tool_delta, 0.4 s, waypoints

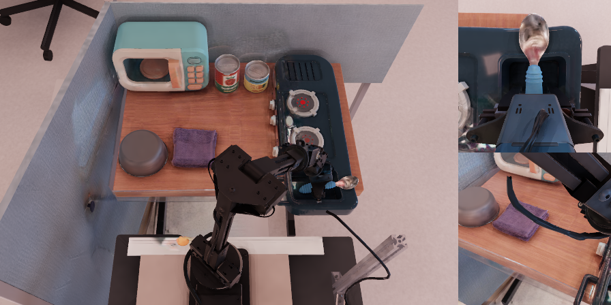R 219 848 387, 32 95 2, 3 1 -100, 33. Camera 891, 2 87 49, 100 -2 0

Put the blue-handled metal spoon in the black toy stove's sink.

R500500438500500499499
